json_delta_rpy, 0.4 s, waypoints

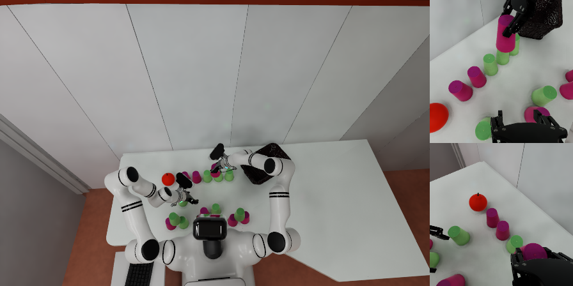R 471 -26 206, 30 40 -87, 80 -61 0, 45. L 318 109 169, 30 -30 -91, -72 -69 0, 61. Camera -153 -14 1431, 54 -2 -84, -6 -100 -2

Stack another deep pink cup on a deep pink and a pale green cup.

{"right": {"position": {"x": 16.1, "y": 55.2, "z": -5.6}, "rotation": {"roll": 0.0, "pitch": 0.1, "yaw": -1.0}, "grip": 0.55}, "left": {"position": {"x": -45.1, "y": -22.8, "z": -13.9}, "rotation": {"roll": 0.7, "pitch": 1.3, "yaw": -2.3}, "grip": 1.00}}
